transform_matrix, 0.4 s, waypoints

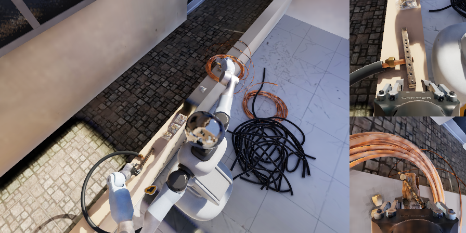R 353 -1009 40, 33 -61 -71, 5 -74 66, 37. L 313 246 45, 4 -54 -84, -100 3 -6, 39. Camera -61 317 1385, 28 -37 -89, -80 -61 0
right matrix: 0.941 0.054 0.334 0.353 0.260 -0.745 -0.614 -1.009 0.216 0.665 -0.715 0.040; gripper: 0.037
left matrix: -0.059 -0.998 0.037 0.313 -0.839 0.030 -0.543 0.246 0.540 -0.063 -0.839 0.045; gripper: 0.039

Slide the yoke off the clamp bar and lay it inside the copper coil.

right matrix: 0.945 0.061 0.320 0.346 0.258 -0.740 -0.621 -1.014 0.199 0.670 -0.715 0.028; gripper: 0.000
left matrix: -0.303 -0.953 0.015 0.323 -0.826 0.255 -0.504 0.241 0.476 -0.165 -0.864 0.061
